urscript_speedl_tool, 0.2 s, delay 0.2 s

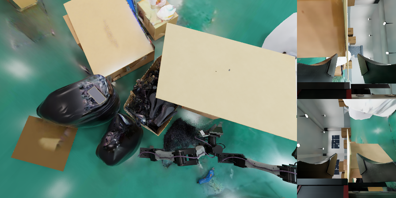R 1124 1081 -115, 47 0 88, -1 100 0, 69. L 517 1093 51, 13 1 99, 4 -100 1, 70. Camera 1719, -1 97 23, 100 1 0

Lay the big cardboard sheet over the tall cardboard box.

speedl(in_tool([0.000, -0.002, 0.001, 0.00, 0.00, 0.00]), a=5) # right
rq_move(51) # right
speedl(in_tool([-0.001, 0.000, -0.001, 0.00, 0.00, 0.00]), a=5) # left
rq_move(51) # left
